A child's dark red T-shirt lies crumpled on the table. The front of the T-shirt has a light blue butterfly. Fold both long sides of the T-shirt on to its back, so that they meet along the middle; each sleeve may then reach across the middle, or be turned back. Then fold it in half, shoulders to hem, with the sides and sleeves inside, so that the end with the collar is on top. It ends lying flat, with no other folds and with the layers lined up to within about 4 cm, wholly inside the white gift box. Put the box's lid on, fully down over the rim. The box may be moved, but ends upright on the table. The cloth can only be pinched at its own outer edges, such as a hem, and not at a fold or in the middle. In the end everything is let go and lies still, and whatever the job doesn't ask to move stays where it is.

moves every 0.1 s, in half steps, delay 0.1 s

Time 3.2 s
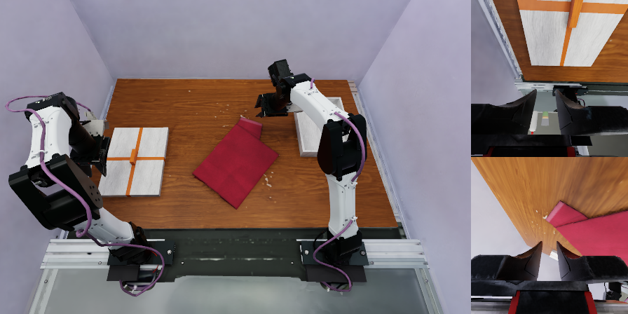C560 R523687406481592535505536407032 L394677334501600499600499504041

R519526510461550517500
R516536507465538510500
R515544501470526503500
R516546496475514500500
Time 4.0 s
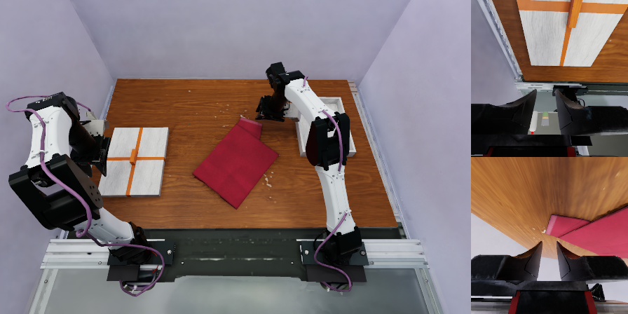C560 R525698409484597520485517403032 L394677334501600499600499503041

R512518497489506498500
R512520497489504498500
R511522495489504498500
R513520493489504498500
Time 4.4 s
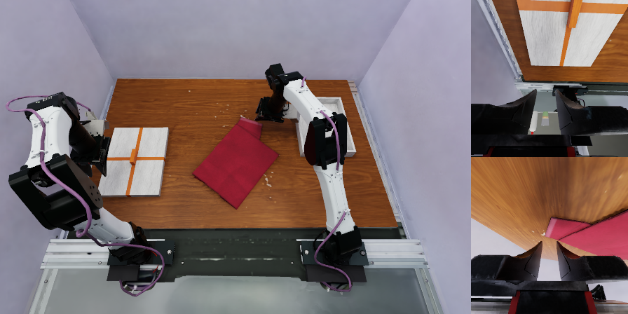C560 R525701409484597518485515402032 L394677334501600499600499503041

R511512493491504498500
R511506495494504499500
R512500497494504499500
R510498498496504499500
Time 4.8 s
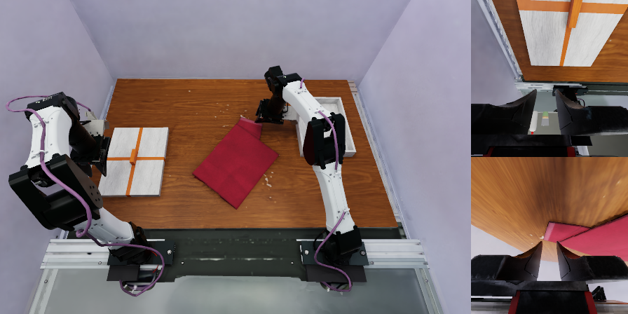C560 R525703409485598516485514402032 L394677334501600499600499503041

R512498497496504499500
R511500495494504499500
R509500496496504501500
R508500498
